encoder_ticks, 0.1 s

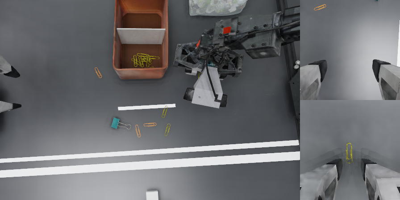R joints -16 13 32 -1 47 -91, 83 -144 28, 0 1 -100, 23 97 1, 23. L joints 7 -51 57 -3 53 3, 18 257 184, 3 -51 -86, -100 -8 1, 56. Camera -130 6 714, 21 -2 -98, -6 -100 1
1868,2191,2411,2042,2583,1015,23,2127,1472,2701,2019,2648,2081,56

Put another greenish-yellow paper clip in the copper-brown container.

1869,2199,2413,2043,2586,1016,23,2127,1472,2701,2019,2648,2081,57
